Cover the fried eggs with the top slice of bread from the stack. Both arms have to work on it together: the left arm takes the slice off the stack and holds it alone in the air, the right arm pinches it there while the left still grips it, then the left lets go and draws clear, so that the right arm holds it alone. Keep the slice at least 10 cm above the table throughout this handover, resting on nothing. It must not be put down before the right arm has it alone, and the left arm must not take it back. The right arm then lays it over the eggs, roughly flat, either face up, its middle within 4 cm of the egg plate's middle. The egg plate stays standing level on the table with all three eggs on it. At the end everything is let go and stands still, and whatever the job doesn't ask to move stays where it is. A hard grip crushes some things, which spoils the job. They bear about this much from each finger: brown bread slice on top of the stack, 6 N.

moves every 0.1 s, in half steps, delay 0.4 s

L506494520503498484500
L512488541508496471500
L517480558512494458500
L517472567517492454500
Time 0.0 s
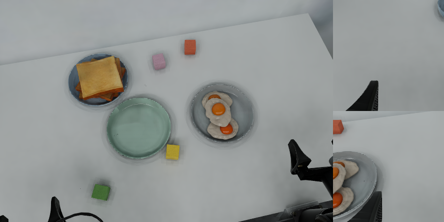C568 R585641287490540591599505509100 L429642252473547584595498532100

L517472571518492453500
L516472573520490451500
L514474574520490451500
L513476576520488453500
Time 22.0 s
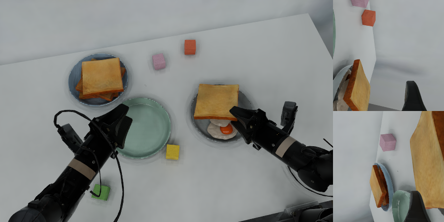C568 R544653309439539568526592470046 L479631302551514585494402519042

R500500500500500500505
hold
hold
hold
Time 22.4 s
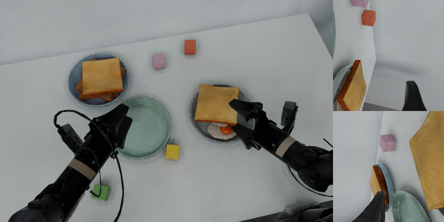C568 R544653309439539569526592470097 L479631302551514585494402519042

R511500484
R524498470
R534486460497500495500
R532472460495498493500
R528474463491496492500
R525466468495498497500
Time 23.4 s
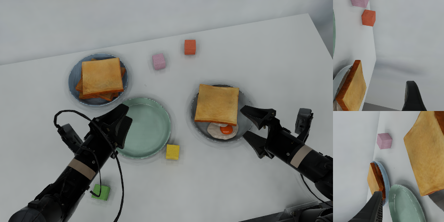C568 R550649302440542568528591469099 L479631302551514585494402519042

R504498501
R504498503
R504498503
R504498503
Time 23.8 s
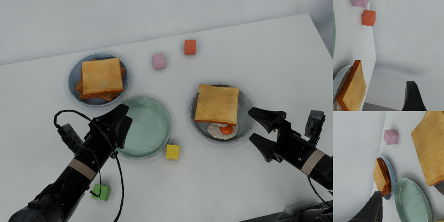C568 R552643299439541568527591470099 L479631302551514585494402519042

hold
hold
hold
hold
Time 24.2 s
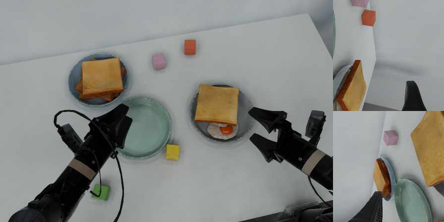C568 R552643299439541568527591469099 L479631302551514585494402519042

hold
hold
hold
hold
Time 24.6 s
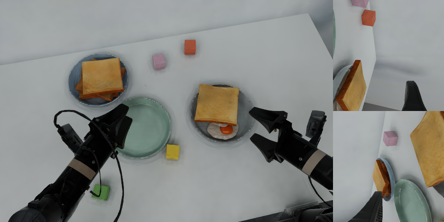C568 R552643299439541568527591469099 L479631302551514585494402519042

hold
hold
hold
hold
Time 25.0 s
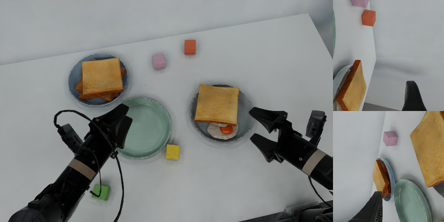C568 R553643299439541568527591469099 L479631302551514585494402519042

hold
hold
hold
hold
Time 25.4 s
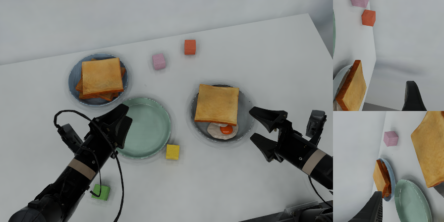C568 R552643299439541568527591469099 L479631302551514585494402519042

done
